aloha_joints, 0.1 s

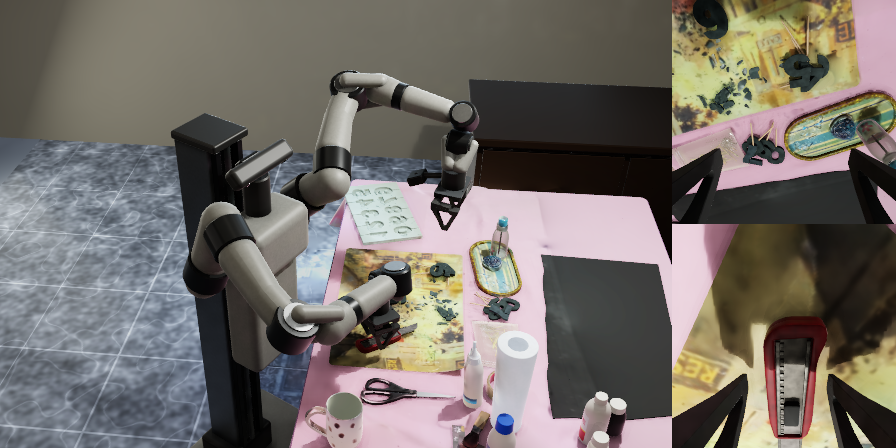R joints -67 13 -75 -107 -38 -68 -77, 284 96 27, 1 0 -100, -89 45 -1, 56. L joints -44 121 -26 -117 -23 -82 -43, 299 392 211, 0 1 -100, -22 98 0, 89. Torso joints 440. Base. Camera 1005 -1074 1285, -48 67 -56, 81 58 0
[-0.765, 2.115, -0.447, -2.047, -0.395, -1.426, -0.753, 0.99, -1.173, 0.220, -1.311, -1.864, -0.660, -1.179, -1.336, 0.62, 0.440, 0.000, 0.000, 0.000]

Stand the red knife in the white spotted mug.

[-0.765, 2.115, -0.447, -2.047, -0.395, -1.426, -0.753, 0.99, -1.150, 0.216, -1.317, -1.860, -0.683, -1.179, -1.336, 0.62, 0.440, 0.000, 0.000, 0.000]
